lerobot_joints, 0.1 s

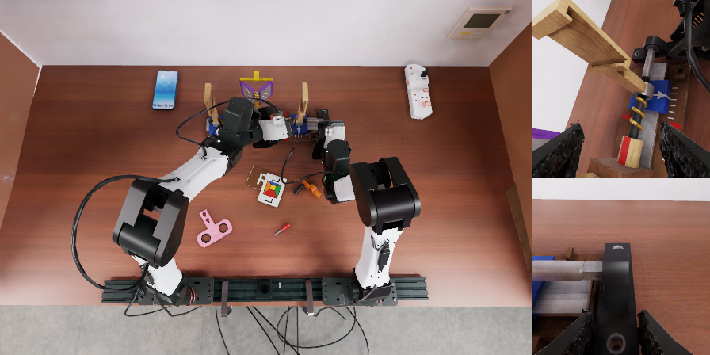R joints 11 124 41 60 9 3, 476 -187 39, 92 1 -38, 1 -100 1, 26. L joints -25 110 68 10 21 54, 455 -27 154, 57 -66 -49, -78 -24 -58, 51. Camera 38 5 903, 31 0 -95, 0 -100 0
{"right_j1.pos": 10.7, "right_j2.pos": 123.5, "right_j3.pos": 41.2, "right_j4.pos": 59.6, "right_j5.pos": 9.2, "right_j6.pos": 3.0, "right_grip.pos": 29, "left_j1.pos": -25.5, "left_j2.pos": 109.6, "left_j3.pos": 67.9, "left_j4.pos": 9.8, "left_j5.pos": 21.0, "left_j6.pos": 54.2, "left_grip.pos": 57}

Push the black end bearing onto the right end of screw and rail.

{"right_j1.pos": 11.0, "right_j2.pos": 123.4, "right_j3.pos": 41.3, "right_j4.pos": 59.5, "right_j5.pos": 9.2, "right_j6.pos": 3.2, "right_grip.pos": 0, "left_j1.pos": -25.5, "left_j2.pos": 109.6, "left_j3.pos": 67.9, "left_j4.pos": 9.8, "left_j5.pos": 21.0, "left_j6.pos": 54.2, "left_grip.pos": 59}
